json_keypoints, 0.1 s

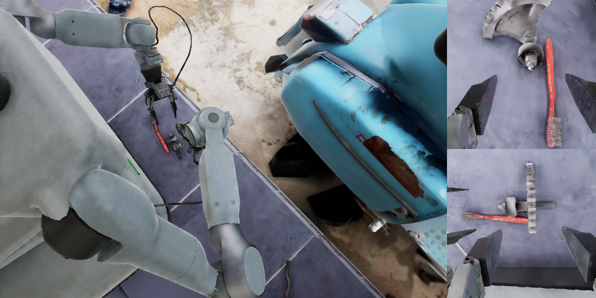R 209 -66 296, -20 27 -94, -23 -95 -22, 60. L 212 54 227, -31 -72 -62, -94 17 28, 66. Camera 149 -343 1415, 13 16 -98, 78 -63 0
{"right": {"points": [233.4, -98.1, 409.2, 218.1, -28.1, 305.0, 199.5, -103.5, 287.5]}, "left": {"points": [250.0, 139.7, 301.6, 171.6, 61.1, 238.8, 253.3, 46.5, 214.5]}}

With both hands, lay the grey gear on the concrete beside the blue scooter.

{"right": {"points": [226.3, -94.4, 386.5, 209.3, -33.7, 279.9, 194.6, -92.0, 266.8]}, "left": {"points": [242.1, 119.1, 286.9, 167.8, 40.2, 223.6, 237.3, 27.2, 201.5]}}
